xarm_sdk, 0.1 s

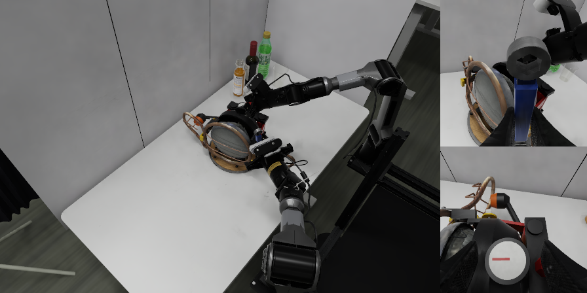R 418 -36 232, 78 15 -61, 19 -98 0, 61. L 251 86 266, 81 -51 -29, -46 -86 23, 15. Camera -79 637 1054, 41 -46 -79, -74 -67 0
right.set_servo_cartesian([418.4, -36.0, 231.9, -179.6, -52.4, 10.8])
right.set_gripper_position(519)
left.set_servo_cartesian([250.7, 86.3, 266.1, 142.1, -68.5, 7.6])
left.set_gripper_position(127)

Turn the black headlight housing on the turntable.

right.set_servo_cartesian([417.8, -32.6, 230.7, -179.7, -52.4, 10.8])
right.set_gripper_position(402)
left.set_servo_cartesian([250.7, 86.3, 266.2, 141.8, -68.5, 7.8])
left.set_gripper_position(0)
